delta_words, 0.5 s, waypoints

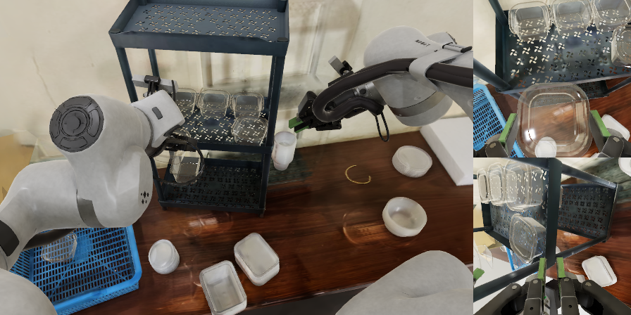R 147 555 583, -71 69 14, 70 72 4, 17. L -147 533 502, 12 76 63, 98 0 -18, 88. Camera 925, 0 76 65, 100 0 0

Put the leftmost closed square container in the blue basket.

R left 26 down 5 away 10 tipnear 5 ccw 1 tipleft 13 open 1 L left 82 down 22 near 16 tipaway 1 ccw 17 tipleft 2 close 13
